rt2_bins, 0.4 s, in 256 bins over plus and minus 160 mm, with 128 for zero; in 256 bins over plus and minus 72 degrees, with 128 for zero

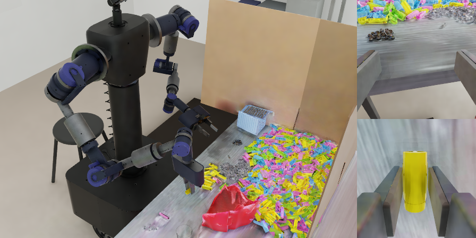R 535 -277 53, 4 10 -99, 97 -23 1, 20. L 389 152 36, 95 -20 -25, -21 -98 0, 60. Camera 1207 -1361 1287, -46 68 -56, 83 56 0

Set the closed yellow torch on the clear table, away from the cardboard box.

0 127 128 108 128 128 128 217 128 128 128 128 128 128 87
